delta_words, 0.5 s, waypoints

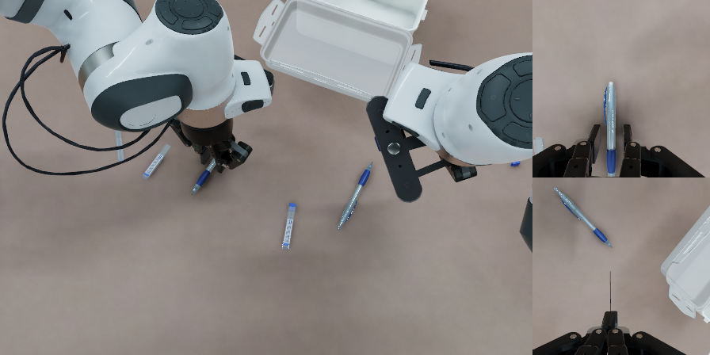R 243 639 370, 12 89 44, -33 -38 86, 1. L -76 782 403, 0 100 0, 86 0 -50, 28. Camera 799, 1 90 43, 100 -1 0

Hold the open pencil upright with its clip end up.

R close 1 L left 3 near 2 tipaway 0 close 1
